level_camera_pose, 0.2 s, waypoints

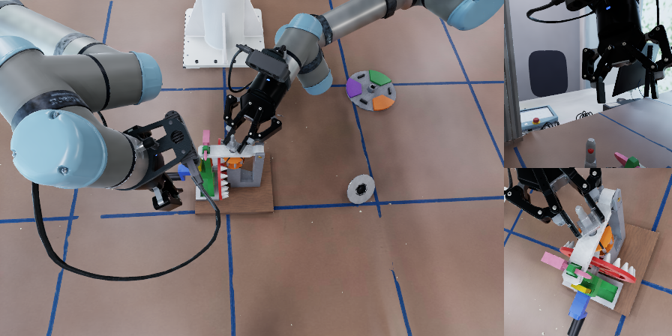R -134 566 261, 15 92 36, 43 27 -86, 86. L -12 594 340, -50 26 -82, -85 1 53, 32. Camera 804, 4 90 43, 100 -4 0
R466642315515592536543527414086 L497649335450526418415501553032

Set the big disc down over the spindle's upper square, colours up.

R466642315515592536543526414087 L499642338449526418415501553036
